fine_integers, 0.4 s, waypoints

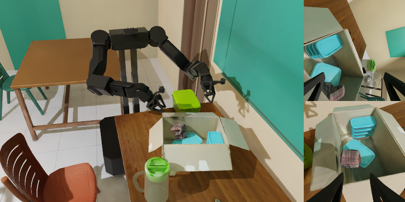R 591 87 289, 34 69 -63, 90 -44 1, 44. L 608 360 333, 89 -18 -42, 31 -43 85, 99. Camera 1658 -246 1105, -80 20 -57, 24 97 0
59089,8719,28852,-21115,-13254,-10102,4354,60838,35979,33320,19139,10433,10704,9933

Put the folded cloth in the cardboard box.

58939,8000,30789,-20955,-13175,-10342,4464,60838,35980,33319,19101,10458,10732,9958
